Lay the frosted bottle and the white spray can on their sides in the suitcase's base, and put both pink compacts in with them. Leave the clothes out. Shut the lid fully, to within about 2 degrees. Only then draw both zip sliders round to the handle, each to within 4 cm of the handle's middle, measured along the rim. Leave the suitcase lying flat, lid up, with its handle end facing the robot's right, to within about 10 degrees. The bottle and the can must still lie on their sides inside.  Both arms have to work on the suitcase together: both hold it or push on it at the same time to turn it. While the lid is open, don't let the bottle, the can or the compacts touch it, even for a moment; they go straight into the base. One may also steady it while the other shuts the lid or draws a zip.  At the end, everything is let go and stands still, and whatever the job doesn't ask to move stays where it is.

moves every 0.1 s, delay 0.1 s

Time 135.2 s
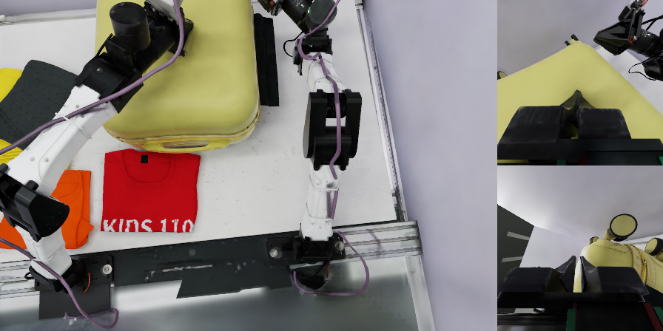C579 R498658395429478567497596529007 L468659366548529582586499450000

R525630526463514499500
R525629526463514499500
R525629526463514499500
R522623525465512499500
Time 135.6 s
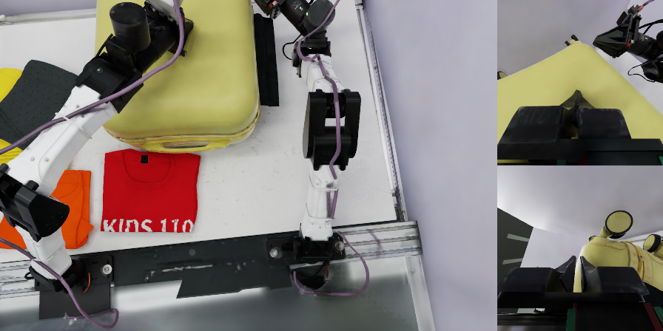C579 R499661395430480569497597526007 L468659366548529582586499450000

R519613524468511499500
R515599519471508499500
R508583512475505499500
R500561506480502500500
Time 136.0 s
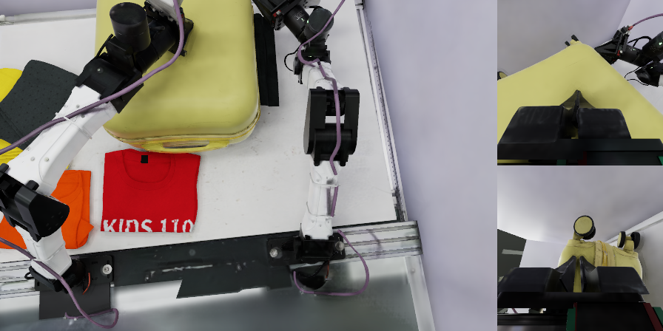C579 R504679400437491577500599512007 L468659366548529583586499450000

R496537503486501500500
R493518502492500501500
R493506501496499501500
R495503500
